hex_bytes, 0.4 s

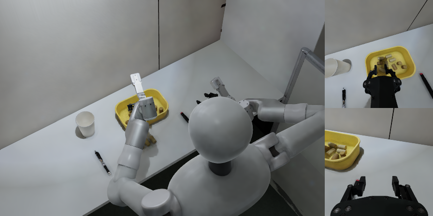R 193 1567 1190, -61 48 63, 70 -5 72, 48. L -128 1560 1154, -28 73 62, 93 4 37, 28. Camera 1695, 0 81 59, 100 0 0

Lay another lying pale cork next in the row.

7D39987A96E288F9014E970E96599B81B8157FC9C6
